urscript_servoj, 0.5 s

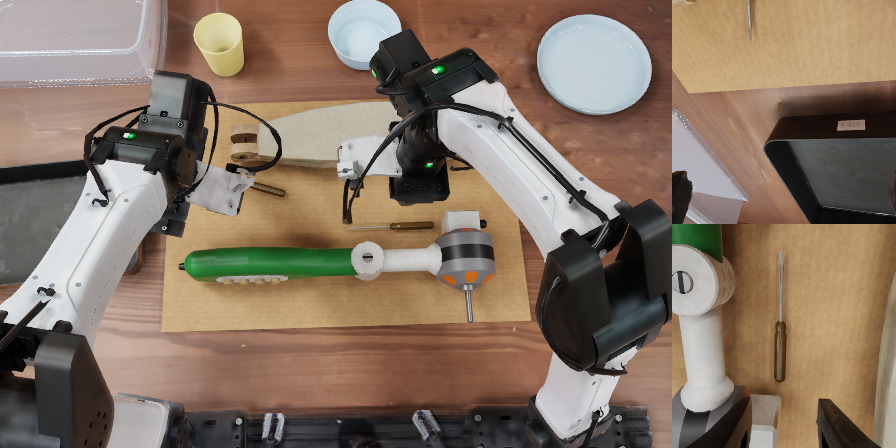R joints 28 110 92 -72 -7 -65, 314 -70 136, -6 10 -99, 100 3 -6, 31. L joints -12 91 65 -49 -20 94, 333 248 140, 30 27 -91, -94 24 -24, 96. Camera 14 20 917, 31 0 -95, -2 -100 -1
servoj([0.4855, 1.9204, 1.6086, -1.2591, -0.1176, -1.1336]) # right
rq_move(173) # right
servoj([-0.2145, 1.5804, 1.1286, -0.8620, -0.3485, 1.6399]) # left
rq_move(3) # left

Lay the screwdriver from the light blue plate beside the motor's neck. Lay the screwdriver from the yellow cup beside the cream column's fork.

servoj([0.4828, 1.8958, 1.7096, -1.3514, -0.1176, -1.1381]) # right
rq_move(0) # right
rq_move(0) # left
